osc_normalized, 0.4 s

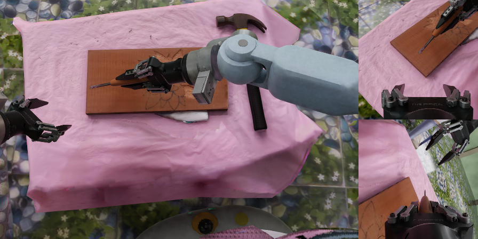R 489 130 96, 21 85 -48, 43 36 83, 24. L 437 287 100, 31 -44 -84, -81 -58 0, 79. Camera 127 67 957, 27 -6 -96, -20 -98 0

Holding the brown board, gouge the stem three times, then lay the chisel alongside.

[-0.153, -0.036, -0.017, 0.135, 0.311, -0.191, 1.00, -0.074, 0.146, 0.069, 0.012, 0.010, -0.001, -1.00]
